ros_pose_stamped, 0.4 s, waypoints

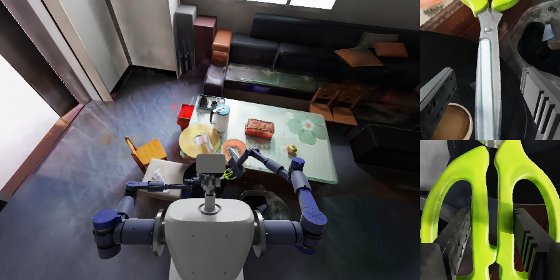R 512 -181 101, -15 34 -93, 91 41 0, 29. L 449 -49 114, 32 -64 -70, -90 -44 0, 44. Camera -116 18 1504, 56 -2 -83, 0 -100 3
right_pose: {position: {x: 0.5117, y: -0.1810, z: 0.1011}, orientation: {x: -0.532, y: -0.826, z: -0.102, w: 0.157}}
right_gripper: {position: 0.0287}
left_pose: {position: {x: 0.4485, y: -0.0492, z: 0.1139}, orientation: {x: 0.782, y: -0.486, z: 0.332, w: 0.204}}
left_gripper: {position: 0.0437}

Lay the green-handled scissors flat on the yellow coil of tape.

right_pose: {position: {x: 0.5101, y: -0.1820, z: 0.0997}, orientation: {x: -0.534, y: -0.824, z: -0.101, w: 0.158}}
right_gripper: {position: 0.0003}
left_pose: {position: {x: 0.4503, y: -0.0513, z: 0.1070}, orientation: {x: 0.782, y: -0.487, z: 0.331, w: 0.204}}
left_gripper: {position: 0.0436}
